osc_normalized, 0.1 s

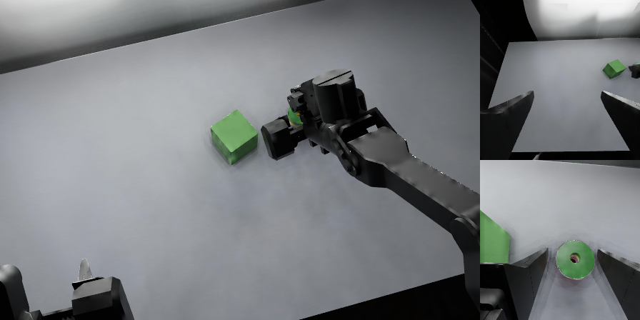R 583 -140 26, 69 13 -71, 19 -98 -1, 64. L 345 247 280, 75 -1 -66, -2 -100 -1, 86. Camera 242 61 744, 36 -10 -93, -25 -97 0

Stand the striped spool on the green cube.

[-0.002, -0.002, -0.006, 0.000, 0.006, 0.001, 0.46, 0.000, 0.000, 0.000, 0.000, 0.000, 0.000, -1.00]
